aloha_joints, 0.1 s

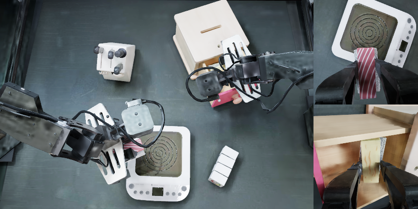R joints -11 -4 40 -34 44 -12, 144 -160 78, 43 16 -89, 80 39 46, 24. L joints -19 -2 26 22 45 -54, -75 74 132, 13 -44 -89, -93 -37 5, 24. Camera -209 11 777, 34 1 -94, 1 -100 -1
[-0.327, -0.042, 0.450, 0.385, 0.792, -0.951, 0.39, -0.186, -0.076, 0.697, -0.588, 0.765, -0.217, 0.39]

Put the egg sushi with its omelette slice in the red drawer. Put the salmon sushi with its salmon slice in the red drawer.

[-0.327, -0.042, 0.450, 0.385, 0.792, -0.951, 0.00, -0.203, -0.051, 0.706, -0.606, 0.728, -0.208, 0.00]
